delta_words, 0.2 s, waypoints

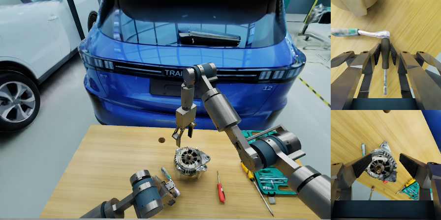R 96 634 463, 4 100 -2, 74 -2 67, 73. L 32 781 257, 28 94 18, 55 -1 -83, 25. Base. Camera 818, 0 68 73, 100 -1 0

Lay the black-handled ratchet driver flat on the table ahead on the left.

R right 0 open 2 L left 30 up 37 away 47 tipaway 1 ccw 1 close 25 B500500500
